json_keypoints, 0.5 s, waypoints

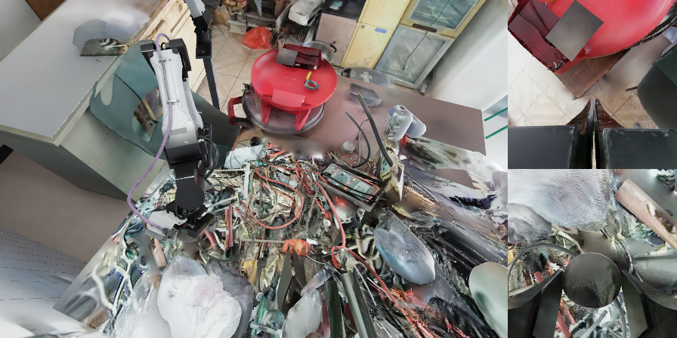R 9 -677 165, -30 -66 -69, -90 43 -2, 62. L 265 141 246, 38 -71 -59, -92 -36 -16, 0. Camera 171 -829 810, 3 45 -89, 100 -7 0
{"right": {"points": [44.1, -598.6, 248.4, 45.5, -695.1, 166.1, -28.4, -659.8, 164.2]}, "left": {"points": [218.9, 226.8, 316.5, 255.5, 137.6, 244.3, 273.8, 144.8, 247.5]}}

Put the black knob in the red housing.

{"right": {"points": [112.4, -483.1, 320.3, 143.1, -557.3, 228.9, 103.4, -565.2, 230.9]}, "left": {"points": [218.8, 226.8, 316.6, 255.6, 137.8, 244.4, 274.0, 145.0, 247.6]}}
